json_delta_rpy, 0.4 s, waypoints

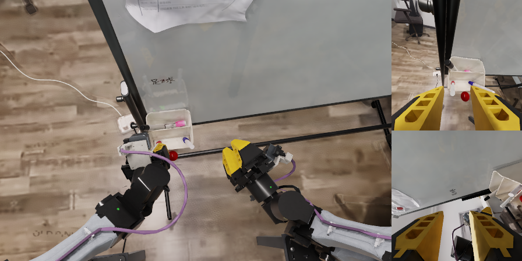R 242 -81 1136, 86 50 5, -13 32 -94, 40. L 285 114 1049, 84 -13 -53, -1 -98 21, 40. Camera 61 23 1914, 29 -3 -96, -11 -99 0

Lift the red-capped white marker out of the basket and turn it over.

{"right": {"position": {"x": 0.0, "y": 0.1, "z": 0.1}}, "left": {"position": {"x": -30.3, "y": 5.3, "z": -27.9}, "rotation": {"roll": 3.6, "pitch": -0.3, "yaw": 1.9}}}
